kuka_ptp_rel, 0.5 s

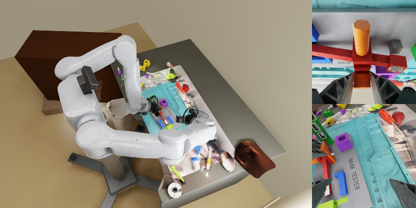R joints 0 -57 -44 -60 88 -1 54, 496 -88 90, 2 76 -65, 94 -24 -25, 81. L joints -23 -101 63 -114 -3 49 -29, 415 42 63, 69 4 -72, -6 100 0, 22. Camera 68 -577 1118, 26 51 -82, 89 -45 0

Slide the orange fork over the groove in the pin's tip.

R: GRIP(82.6)
L: PTP_REL {A1 -0.70, A2 0.27, A3 -0.24, A4 -0.40, A5 0.04, A6 -0.26, A7 -0.15}
L: GRIP(6.5)
